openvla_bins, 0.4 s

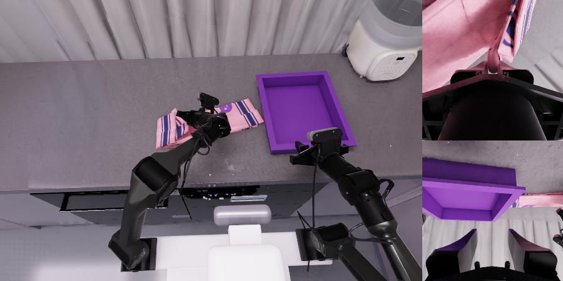R 288 10 733, -16 -40 90, -98 20 -9, 45. L -80 -86 914, -49 -18 85, -82 -23 -52, 12. Camera 817, -2 -50 -87

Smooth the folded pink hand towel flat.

128 128 128 128 128 128 135 131 129 131 129 127 130 66
